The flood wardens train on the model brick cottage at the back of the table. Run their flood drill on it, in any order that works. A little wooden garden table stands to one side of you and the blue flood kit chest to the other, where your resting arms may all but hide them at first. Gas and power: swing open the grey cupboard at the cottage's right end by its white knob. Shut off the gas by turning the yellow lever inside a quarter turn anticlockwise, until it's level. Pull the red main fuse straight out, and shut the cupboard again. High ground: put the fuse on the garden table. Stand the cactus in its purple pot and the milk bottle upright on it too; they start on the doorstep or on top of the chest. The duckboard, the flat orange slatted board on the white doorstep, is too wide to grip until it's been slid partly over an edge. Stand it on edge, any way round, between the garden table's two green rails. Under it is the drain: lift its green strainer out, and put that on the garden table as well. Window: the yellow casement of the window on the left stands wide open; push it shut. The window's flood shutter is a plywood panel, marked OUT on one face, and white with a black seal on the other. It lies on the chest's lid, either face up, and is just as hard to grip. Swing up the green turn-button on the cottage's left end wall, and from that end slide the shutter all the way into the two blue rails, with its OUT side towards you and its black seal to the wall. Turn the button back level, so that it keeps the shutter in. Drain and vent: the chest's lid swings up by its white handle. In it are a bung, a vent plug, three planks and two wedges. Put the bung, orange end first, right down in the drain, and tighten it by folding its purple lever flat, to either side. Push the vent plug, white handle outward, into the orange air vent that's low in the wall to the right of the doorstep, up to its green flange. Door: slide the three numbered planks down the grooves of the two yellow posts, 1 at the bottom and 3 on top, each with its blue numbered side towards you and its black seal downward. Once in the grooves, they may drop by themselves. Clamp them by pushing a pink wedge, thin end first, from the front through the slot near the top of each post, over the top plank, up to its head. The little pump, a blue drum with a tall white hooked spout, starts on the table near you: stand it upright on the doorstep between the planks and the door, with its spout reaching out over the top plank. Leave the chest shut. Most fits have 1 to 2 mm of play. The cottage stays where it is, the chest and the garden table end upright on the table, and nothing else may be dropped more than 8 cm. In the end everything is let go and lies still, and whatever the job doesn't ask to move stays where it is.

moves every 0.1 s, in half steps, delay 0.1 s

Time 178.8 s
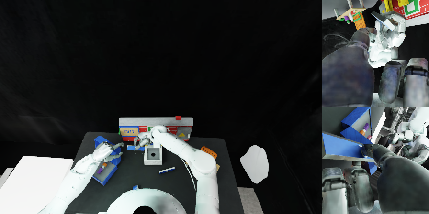C547 R470743384450572452520456413008e561689326 L443736371569552551510424564032e379719262

R588476584554506472494 L435564464468452475494
R581482586556510476494 L435562464468452475500
R581506586553520483494 L434564466467452474500
R580526585553528491494 L434564466467450474500
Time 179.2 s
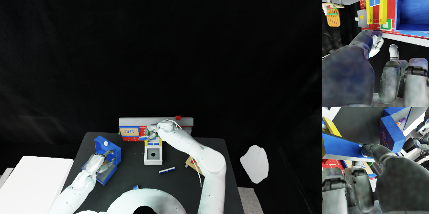C547 R489741403463593492506494400008e568683325 L428750364557553562469444577025e378716248

R547520545528516495494 L435562464468450475500
R510504507 L435560464468450475500
L435560467468450475500
L435560467468452475500
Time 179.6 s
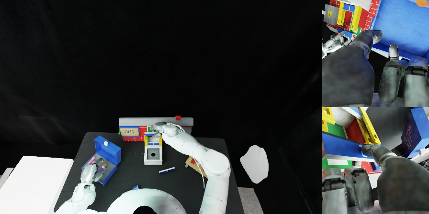C547 R494743409466594506499506400008e572684324 L413763357542560568432472567025e381716237

L435560467467452474500
L435560467468450473500
L465532480483472486500
L496506495
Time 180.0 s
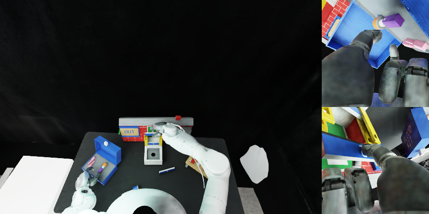C547 R494743409466594506499506400008e572684324 L401774351531568567411497545025e384718233

hold
hold
hold
R500514500503502500495
R500526500
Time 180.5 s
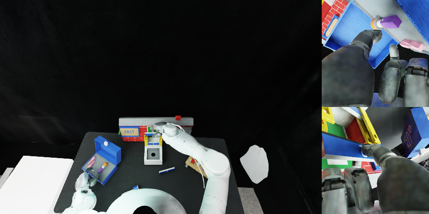C547 R494744409465594507498507400008e572685324 L401774351531568567411496545025e384718232

R500532500
R500530500
R500536500
R500544500
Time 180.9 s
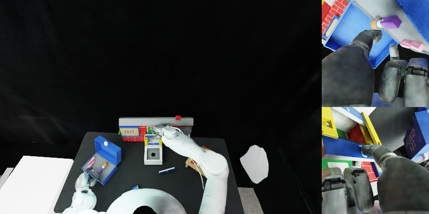C547 R494751409466594507498507400008e571688324 L401774351531568566411496545025e384718232

R500526500
R500506500
hold
hold
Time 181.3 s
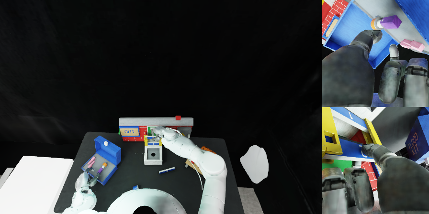C547 R494755409466594507498507400008e570690324 L401774351531568566411496546025e384718232

R500500500503500500517
R500500500502500501517
R502502501500500500511
R501500498
R500500497
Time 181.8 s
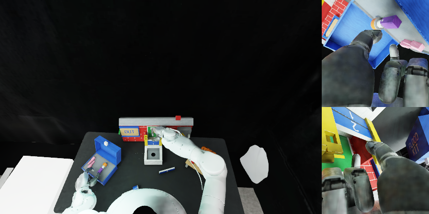C547 R494754408466594508498508400020e570690324 L401774351531568566411496546025e384718232

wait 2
R500496500
R500492500
R500494500
hold
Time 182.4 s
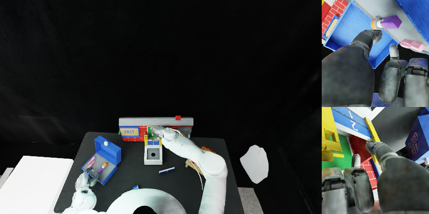C547 R494754409466594508498508400020e571688324 L401774351531568566411496546025e384718232

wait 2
R506462492500500497500
R509422484
R532454444503488485500
R553502403502478472500
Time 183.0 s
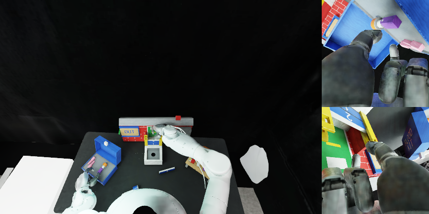C547 R497744402471595507503508400020e577683321 L401774351531568566411496546025e384718232

R562526397501476474500
R558536399503474478500
R555552404504480481500
R552564412505486482500
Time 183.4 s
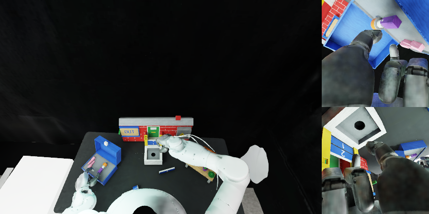C547 R510753379488599506523508403020e591679313 L401774351531568566411496546025e384718232

R547582426505492486500
R542596437504496491500
R534606448500496493500
R526614460496498495500
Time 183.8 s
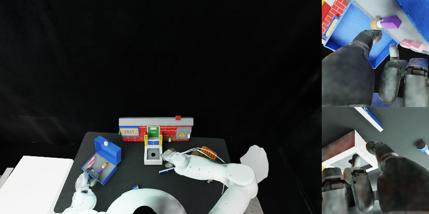C547 R519773365496600508528509404020e596684308 L401774351531568566411496546025e384718232

R512566479
R502514494
hold
hold
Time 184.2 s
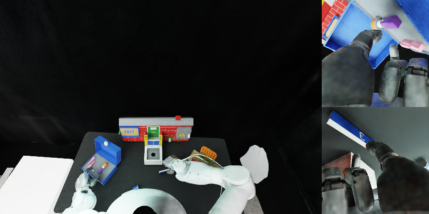C547 R520781362498600507528507404020e595689309 L401774351531568566411496546025e384718232

R499522502
R498544503
R497546500
R498540499
R498522499
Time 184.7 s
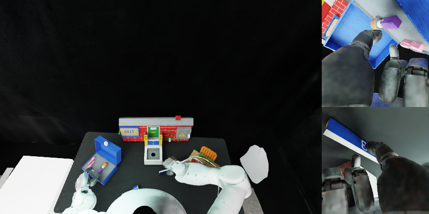C547 R520790363497600507528507404020e593692311 L401774351531568566411496546025e384718232

R498506499
hold
hold
R500500500499498502478
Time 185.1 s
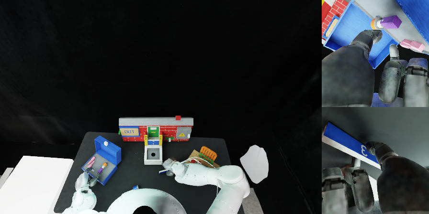C547 R520791363498600507528507404020e592693311 L401774351531568566411496546025e384718232

R500500500499498502478
R500500500500500500495
R500500500500500500495
R500500500500500500495
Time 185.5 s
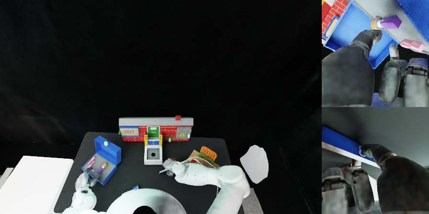C547 R520791363497600506529507404007e593692311 L401774351531568566411496546025e384718232

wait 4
R500472500
R500444500
R498422513502506497495
R494408525503510495495
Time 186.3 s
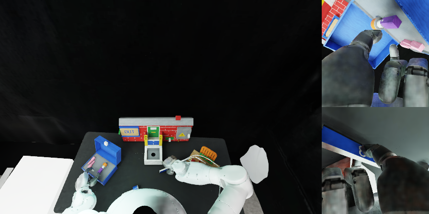C547 R520780363498600507527507404007e594688310 L401774351531568566411496546025e384718232

R486404541502510497495
R479402554501508496495
R468408563501504498495
R462416568500502503495
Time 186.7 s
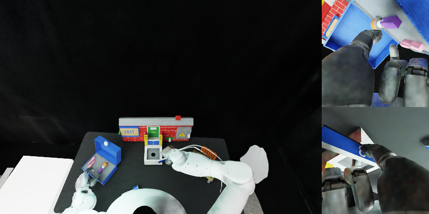C547 R515759375501600508522507403007e591680312 L401774351531568566411496546025e384718232

R454426573500504503495
R451434578
R445442581501508498495
R443448585502516497495
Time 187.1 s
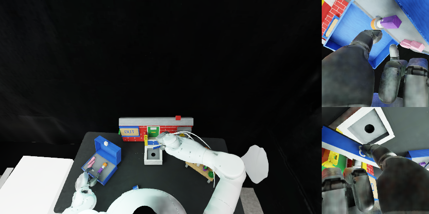C547 R505745393501600508517508402007e579676319 L401774351531568566411496546025e384718232

R439480587502520501495
R438510588498524506495
R463512545498514503495
R487502505
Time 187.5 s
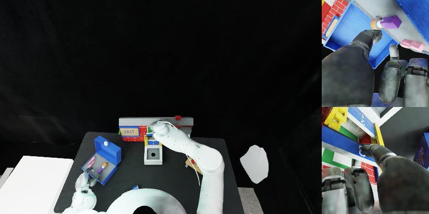C547 R494743408500600508503508400007e563678326 L401774351531568566411496546025e384718232

hold
hold
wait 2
R500510500497508505495
R497518500494516508495
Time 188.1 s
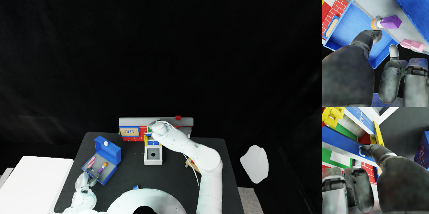C547 R494744409499600507500507400007e561679327 L401774351531568566411496546025e384718232

R497520500497512505495
R497520500
R500522500
R500522500
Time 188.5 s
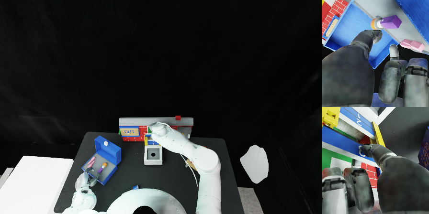C547 R494748409497600506494505400007e560682327 L401774351531568566411496546025e384718232

R500530500e492502501
R500538500e489504502
R500538500
R500540500
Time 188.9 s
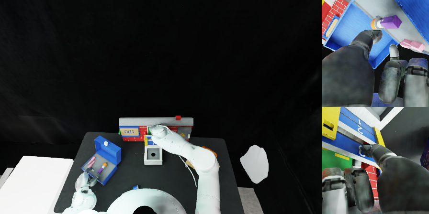C547 R494756409497600506494505400007e559684327 L401774351531568566411496546025e384718232

R499524502
R499506502
hold
hold
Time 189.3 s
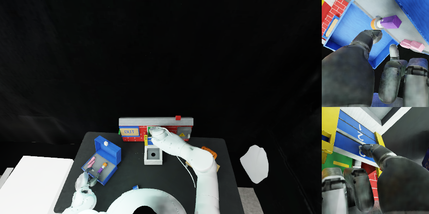C547 R494759409497600505494505400007e558686327 L401774351531568566411496546025e384718232

hold
R500500500502500501517
R500500500502500501517
R500500500500500500511
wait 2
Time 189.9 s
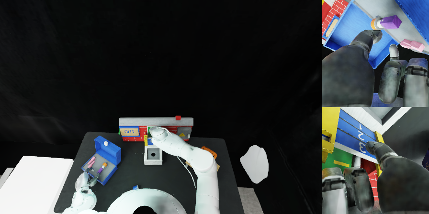C547 R494759409497600506494506400020e558686327 L401774351531568566411496546025e384718232

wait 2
R500496500
R500492500
R502494501
hold
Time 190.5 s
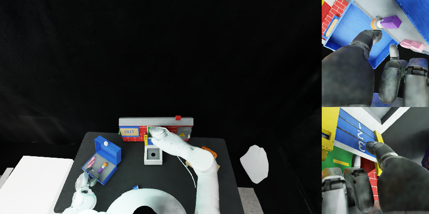C547 R494758409497600506495506400020e558685327 L401774351531568566411496546025e385719233

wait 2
L503522507
L508542513
L510536514
L508528513e528536505
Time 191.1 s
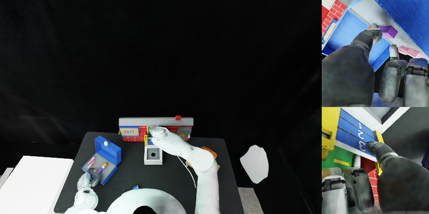C547 R494758409497600506494506400020e558685327 L403781353531568566411497546025e387722234

L503518510e527530497
L502510504
hold
hold
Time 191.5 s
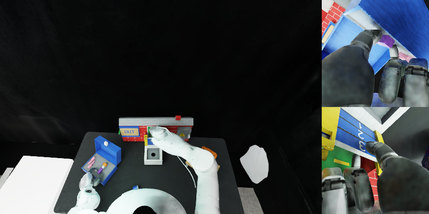C547 R494758409497600506494506400020e558685327 L403783354531568566411496545025e390726235

hold
hold
L500500500500500500483
L500500500500500500483
L500500500500500500495
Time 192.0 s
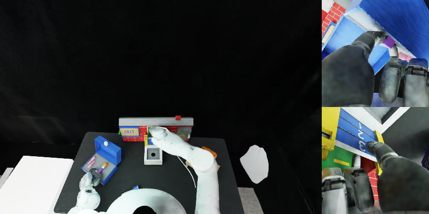C547 R494758409497600506494506400020e558685327 L403783354531568567411496546015e390726235

L500500500500500500495
L500500500500500500495
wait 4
R500458500 L500472500
R500416500 L500444500
R515398503503490502500 L531444480505520511490
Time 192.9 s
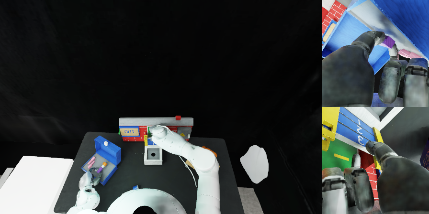C547 R494748409497600506495506400020e562681326 L403777354531568567411496545015e388723233

R528394502505480503500 L562450460511538520490e490460461
R557416506509470519500 L583454468508544527490e490470476
R580438505510460531500 L599458481501548533490
R596502496518472530500e597512456 L601460502497546539490
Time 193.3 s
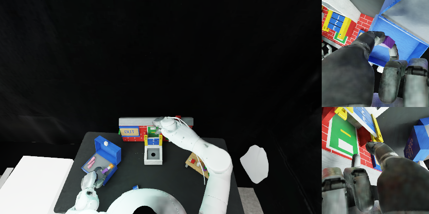C547 R505730409481598509517512402020e575675321 L421766348538572558434477571015e385718232

R595560486525486530500 L599462518495544543490e486512549
R579590477527504517500 L595462532493540544490e498532562
R563600473528520505500 L591464537492536546490
R548606470524534504500 L588466542493536549490
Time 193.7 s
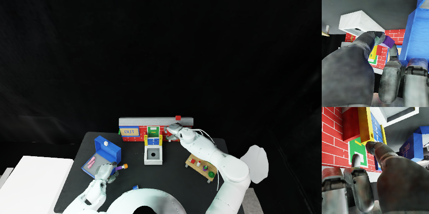C547 R522746405469590530513536407020e591682313 L443759353526587542470466589015e383721246

R538612470519546504500 L584468547494534550490
R518564481509526501500 L580470549496530551490e543550623
R500514493 L582474547496530551490
L582480550496530551490
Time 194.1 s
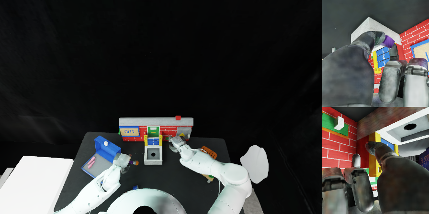C547 R527761401475587543494543410020e594689310 L461755363498594534507466594015e389727273

L581486552498530552490e548476651
L579492551500530552490e547444653
L574498554504528554490
L576508556505528555490
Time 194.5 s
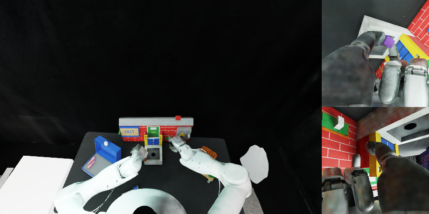C547 R527761401475587543494543410020e594689310 L478755374468587537540478589015e402720303

L578516557507528553490
L576530563508528552490
L578542567509530553490
L545522537507518529490
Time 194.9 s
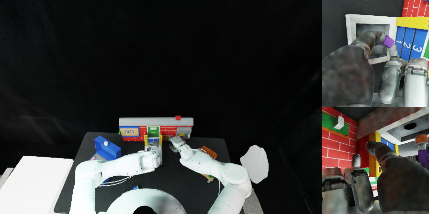C547 R527761401475587543494543410020e594689310 L494763387444566550564496577015e420707322

L514498508504504505490
hold
hold
hold
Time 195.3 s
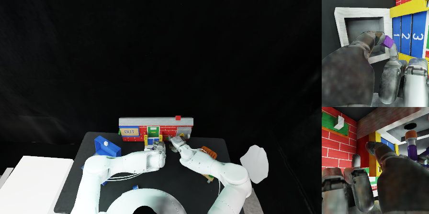C547 R527761401475587543494543410020e594689310 L495763388444564552566496575015e427704325

hold
L501510498500500493490
L503522495500500486490
L502520497500500490490
L500516500e506480509
L500516500e511472512
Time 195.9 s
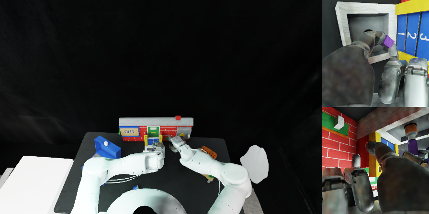C547 R527761401475587543494543410020e594689310 L496767388448568552565492576015e426705325

L502516501
L503520500
L503522500
L503512500e510486507
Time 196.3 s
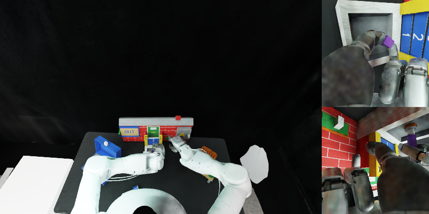C547 R527761401475587543494543410020e594689310 L496771388448568552565492576015e427703326

Le507482507
hold
hold
hold
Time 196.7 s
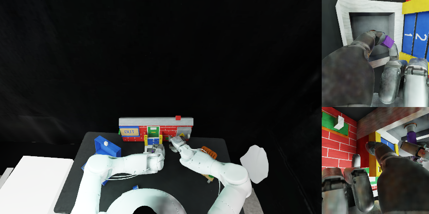C547 R527761401475587543494543410020e594689310 L496771388448568552565492576015e428701326

L500500500500502500514
L500500500500502500514
L500500500500500500510
hold
hold
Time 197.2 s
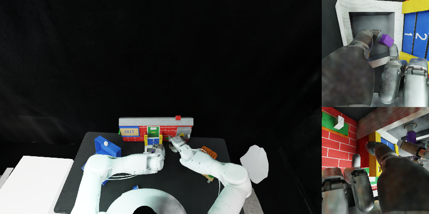C547 R527761401475587543494543410020e594689310 L496771388448568553566492575025e429702326

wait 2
L515500489
L529500476
L533500501
L533498530e549480510
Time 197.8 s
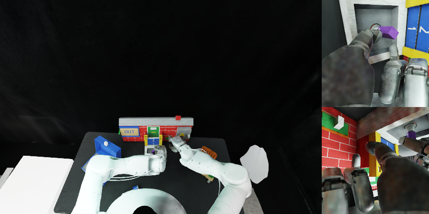C547 R527761401475587543494543410020e594689310 L500772387448567552565492575025e431701327

L512494528e528472509
L488492521
L477498518
L477498518
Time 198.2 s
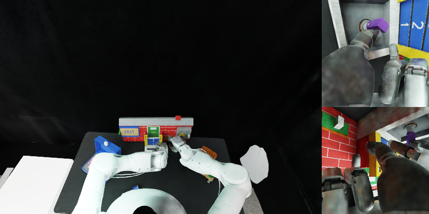C547 R527761401475587543494543410020e594689310 L500771392448568552566492575025e434698328

L479504517
L480510518
L482514515
L485518511e503492502
